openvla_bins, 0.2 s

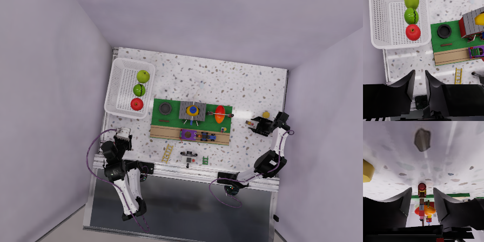R 448 21 1408, -28 -6 96, -31 95 -3, 50. L -284 77 1191, 19 -71 68, 97 25 -1, 26. Camera 1429, -1 -4 -100

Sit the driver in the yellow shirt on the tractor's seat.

128 128 129 128 128 128 147 128 128 128 128 128 128 75
